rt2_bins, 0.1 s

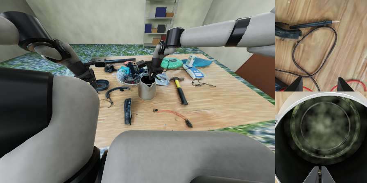R 481 -17 149, -4 18 -98, 97 26 0, 3. L 369 292 184, 11 -23 -97, -91 -42 0, 30. Base. Camera 64 59 449, 70 2 -71, 2 -100 -1

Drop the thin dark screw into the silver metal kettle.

0 128 128 128 128 128 128 208 128 128 128 128 128 128 171 128 128 128
